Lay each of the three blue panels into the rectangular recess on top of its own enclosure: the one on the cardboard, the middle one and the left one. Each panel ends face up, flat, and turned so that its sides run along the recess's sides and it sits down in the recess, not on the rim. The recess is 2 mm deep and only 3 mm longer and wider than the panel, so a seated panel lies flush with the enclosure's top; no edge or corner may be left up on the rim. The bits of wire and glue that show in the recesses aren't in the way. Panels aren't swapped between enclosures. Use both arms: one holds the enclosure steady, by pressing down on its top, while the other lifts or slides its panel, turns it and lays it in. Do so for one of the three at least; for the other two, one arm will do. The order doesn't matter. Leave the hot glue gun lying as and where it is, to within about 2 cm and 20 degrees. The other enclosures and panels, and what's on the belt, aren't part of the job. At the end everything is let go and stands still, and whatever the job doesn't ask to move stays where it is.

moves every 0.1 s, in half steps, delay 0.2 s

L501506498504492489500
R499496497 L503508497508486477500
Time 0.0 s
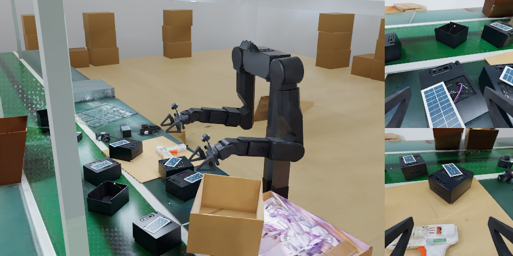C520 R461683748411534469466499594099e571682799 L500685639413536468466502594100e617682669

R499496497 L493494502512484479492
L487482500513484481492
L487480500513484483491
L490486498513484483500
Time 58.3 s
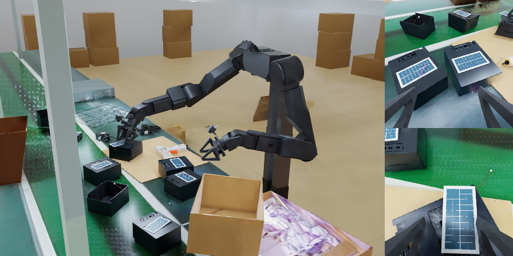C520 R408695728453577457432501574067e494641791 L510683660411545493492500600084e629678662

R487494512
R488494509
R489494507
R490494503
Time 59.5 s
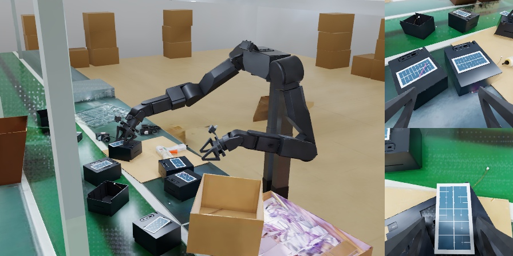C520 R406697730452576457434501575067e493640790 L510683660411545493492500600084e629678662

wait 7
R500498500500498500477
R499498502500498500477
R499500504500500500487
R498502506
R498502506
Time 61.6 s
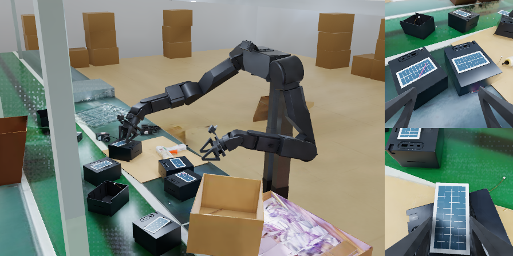C520 R410694727462575446420503560049e492637791 L510683660411545493492500600084e629678662

R493504542506488500500
R493506542506488500500
R500506534506478502500
R493504536506488500500
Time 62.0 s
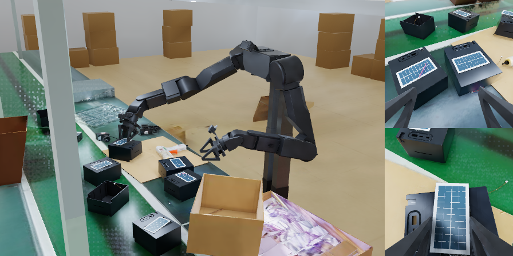C520 R411694730470575441411502546049e488629790 L510683660411545493492500600084e629678662

R492498516
R500504506
R502506507
R500500506
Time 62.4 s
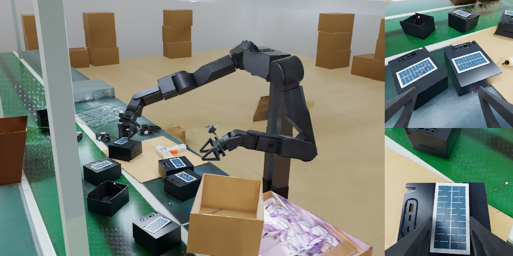C520 R411694734475575439408501539049e484622785 L510683660411545493492500600084e629678662

R498498506
R498498506
R497498508
R498498506
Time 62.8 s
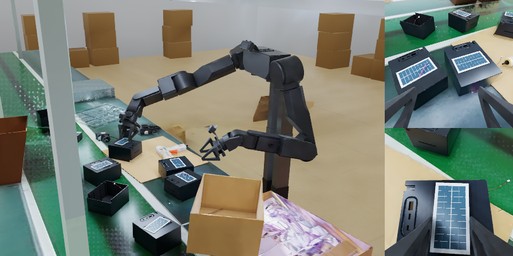C520 R411695734475576440408501540049e484622785 L510683660411545493492500600084e629678662

R498498506
R498498506
R498498506
R498498506
R498498506
R498498506
R498498506
R498498506
R498498506
R498498506
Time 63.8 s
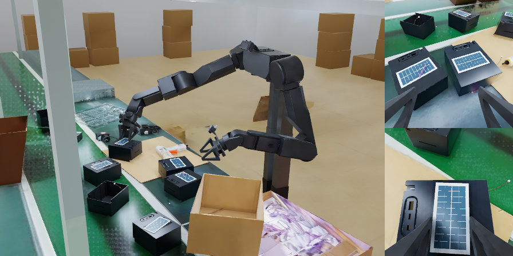C520 R411695734475576440408501539049e484621784 L510683660411545493492500600084e629678662

R499498504
R498498506
R498498506
R498500506
R498498506
R498498506
R498498506
R496504505500496500500
R500506506501494503500
R497504508506500500500
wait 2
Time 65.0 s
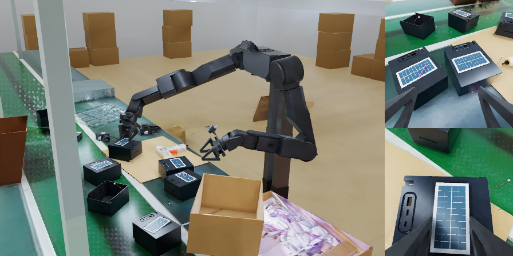C520 R411696735475576440407499537049e483618780 L510683660411545493492500600084e629678662

hold
R500504500499498497500
R502502501500500500500
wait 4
R500504500499498497500
R503502499498500499500
hold
hold
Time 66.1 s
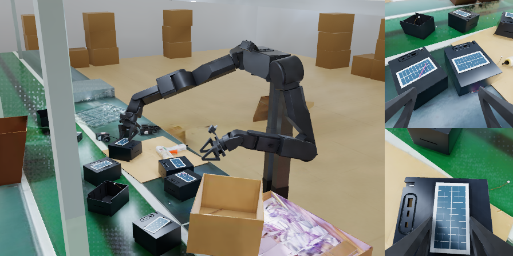C520 R411695735475576440407499537049e483618780 L510683660411545493492500600084e629678662

hold
hold
R501506498501498498500
R503504499501500498500
R503504499
R503504499
R501502496
R501502496
R501502496
R501502496
R501502496
R501502496
R501502496
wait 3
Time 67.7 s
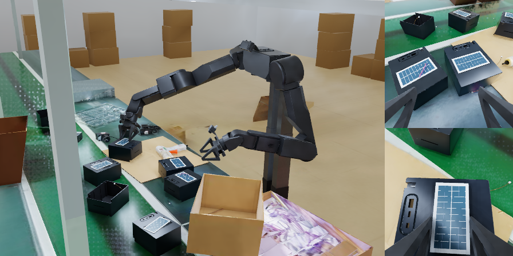C520 R411696734476576439407499537049e483618780 L510683660411545493492500600084e629678662

hold
R497504501
R500504500
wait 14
R499500502500500500514
R499500502500500500512
R499500502500500500508
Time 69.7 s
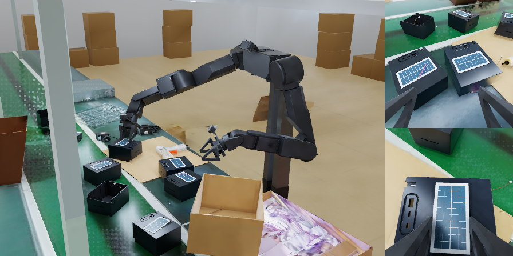C520 R411696734476576440407499537050e483619780 L510683660411545493492500600084e629678662

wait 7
R499494502
R499488502
R497486501
R491486497499502502485
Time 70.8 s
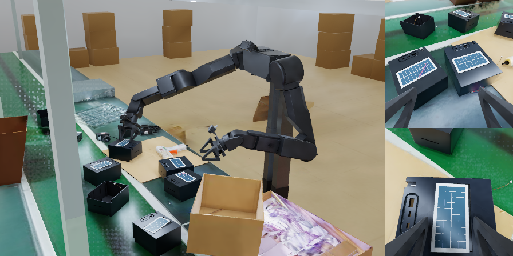C520 R412696734476576439407500536059e483619780 L510683660411545493492500600084e629678662

R486488493501502503485
R486486486499500502491
R487484478497500503484
R488484474498502506484
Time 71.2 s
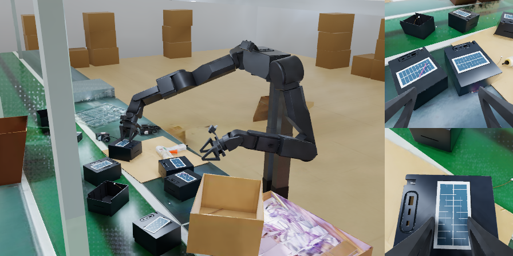C520 R412697735476577441407500537044e483619780 L510683660411545493492500600084e629678662

R493486478497500503492
R494484481
R494484487
R494486487
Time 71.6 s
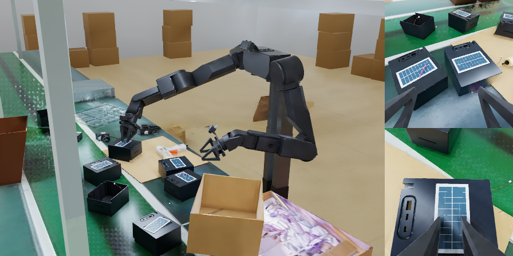C520 R411697733474577441408498538027e483619779 L510683660411545493492500600084e629678662

R493486489
R494486487
R494486487
R495486490
R494486487
R495488490
R495488490
R495488492
R495488492
R495488492
R495488492
R495488492
R495488492
R496490494
R497492497
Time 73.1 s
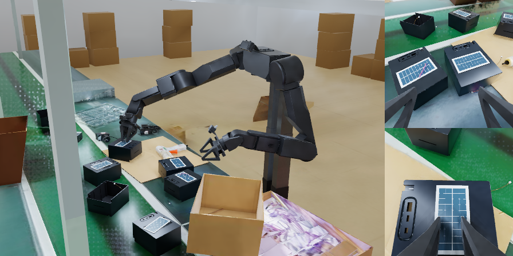C520 R411696733474576441408498538027e483619779 L510683660411545493492500600084e629678662

hold
hold
hold
R499500504
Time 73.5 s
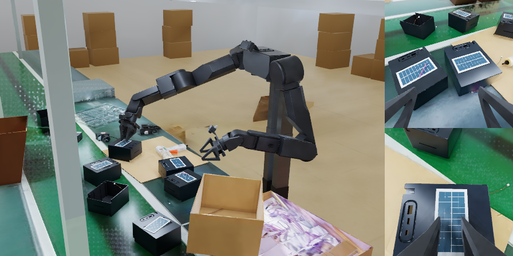C520 R410695732474576440408498538027e483618778 L510683660411545493492500600084e629678662

R499502504
R498506506
R500508506
R502508507
R501512504
R499514504
R502516501
R500500500500500500500
R500500500
hold
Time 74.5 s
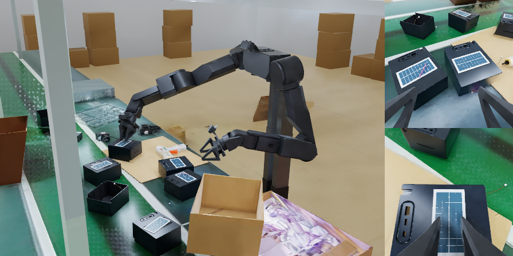C520 R409695732472576441408497539027e483618778 L510683660411545493492500600084e629678662

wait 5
R501502504
R501506504
R500508506
R500510506
R499508508
R500512506
R499514504
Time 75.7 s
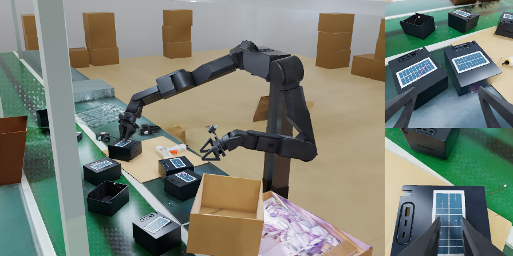C520 R409695732472575440408497539027e483618778 L510683660411545493492500600084e629678662

R499518502
R500500500500500500500
R500500500500500500500
hold
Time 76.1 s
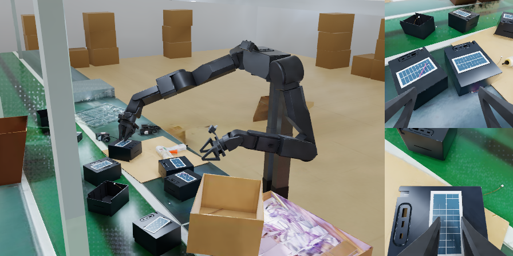C520 R408694732470575440409496540027e483618778 L510683660411545493492500600084e629678662

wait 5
R501500503
R501504504
R500506506
R499510508
R501510509
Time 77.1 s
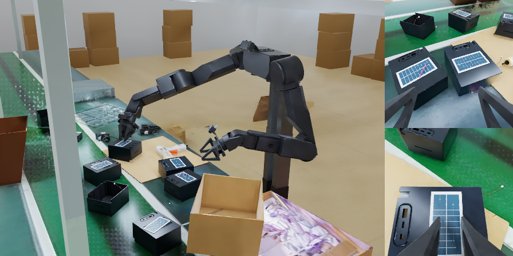C520 R408694732470574440409496540027e483618778 L510683660411545493492500600084e629678662

R502514507
R502516505
R501518503
R500500500500500500500
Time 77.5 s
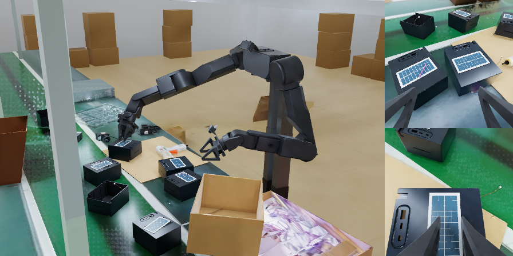C520 R407694732469574440409495541027e483618778 L510683660411545493492500600084e629678662

R500500500
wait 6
R499502504
R498504506
R497506508
R497508508
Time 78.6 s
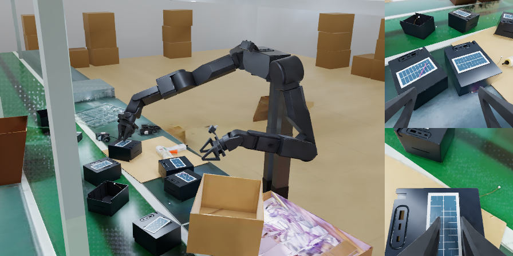C520 R407694732468573440409495541027e483618778 L510683660411545493492500600084e629678662

R497508508
R498512506
R499514504
R499516502
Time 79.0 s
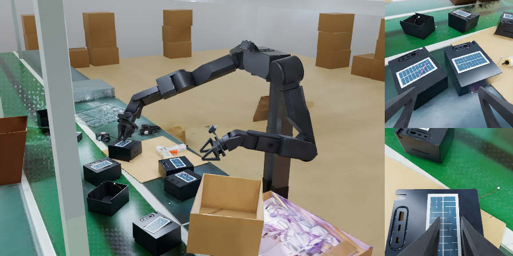C520 R407694732468573440409494542027e483618778 L510683660411545493492500600084e629678662

R500500500500500500500
R500500500
hold
hold
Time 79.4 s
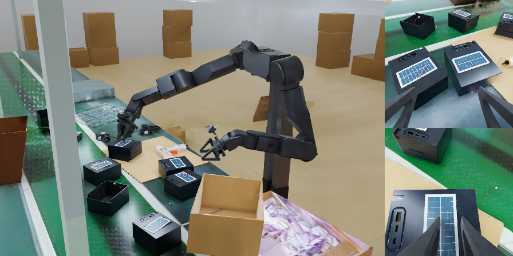C520 R406694732467573440410494542027e483618779 L510683660411545493492500600084e629678662

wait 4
R497476503499498497505
R501474503500500500505
R495446509e528556610
R510434521501504504526e545582651
R532426540495498507526e556586661
R543428558497500508540e558568645
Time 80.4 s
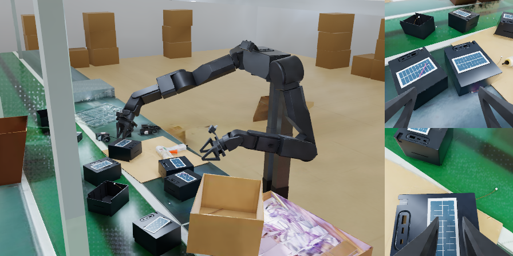C520 R406690731469575441410495542036e484620784 L510683660411545493492500600084e629678662

R541420556497498509531
R525442530497496509519
R507470509497498508505
R503492499
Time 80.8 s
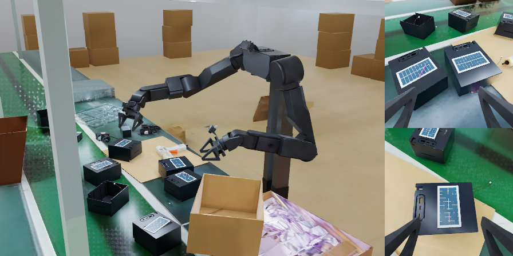C520 R413680739467574441410494543082e492632806 L510683660411545493492500600084e629678662

R503500503
R502504507
R501504509
R501504509
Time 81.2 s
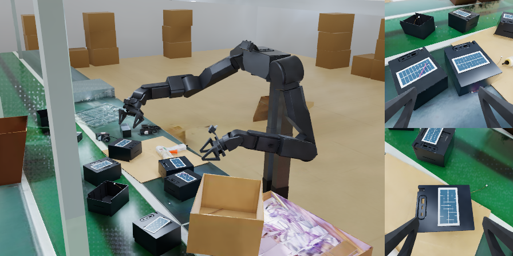C520 R413677739466572440410493542085e493632808 L510683660411545493492500600084e629678662

R501504509
R501504504
R499500504
R499498504
R499498504
R499498504
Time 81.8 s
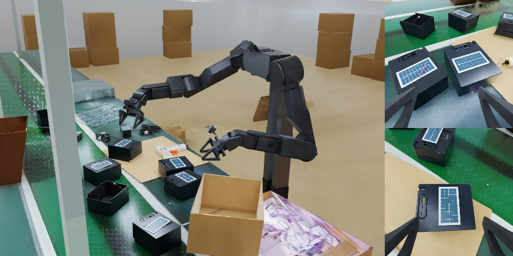C520 R414678739466573440410493542085e494632808 L510683660411545493492500600084e629678662

R499498504
R499500504
R498500506
R498500506
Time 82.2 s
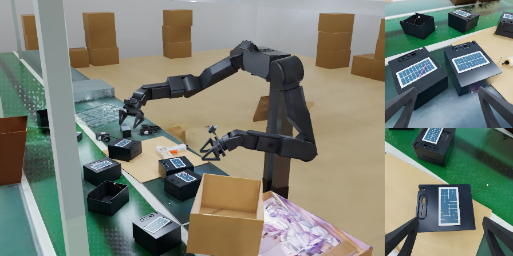C520 R414677739466572440410493542085e494632808 L510683660411545493492500600084e629678662

R499502504
R498500506
R499500504
R498500506
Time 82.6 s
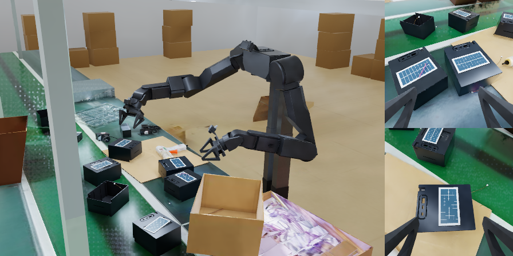C520 R414677739466572440410493542085e494632808 L510683660411545493492500600084e629678662

R499500504
R498502506
R499500504
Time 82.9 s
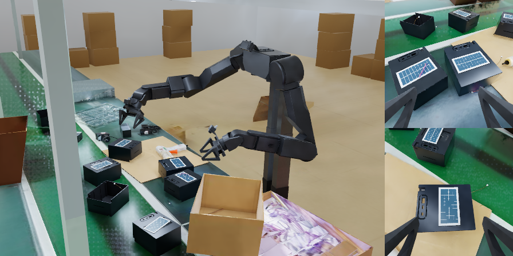C520 R414677739466572440410493542085e494632808 L510683660411545493492500600084e629678662

R500502506
R499500504
R499500504
R498500506
R499500504
R499500504
R499500504
R498500506
R499500504
R498500506
R499500504
done
